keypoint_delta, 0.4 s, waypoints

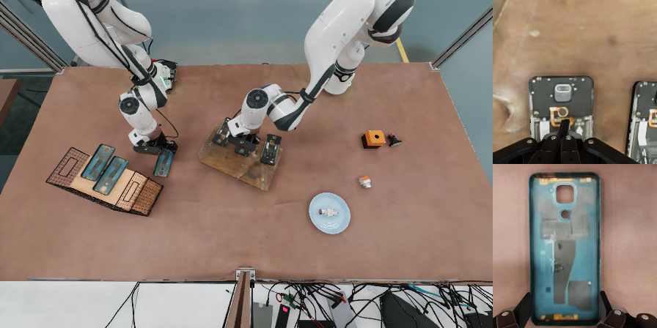R -433 926 417, 0 100 -9, -99 1 12, 76. L -22 856 432, -15 99 6, -91 -16 38, 0. Camera 934, -2 94 35, 100 2 0

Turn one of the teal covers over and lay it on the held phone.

R520406547457500503537499501 L500500500504501498496499502
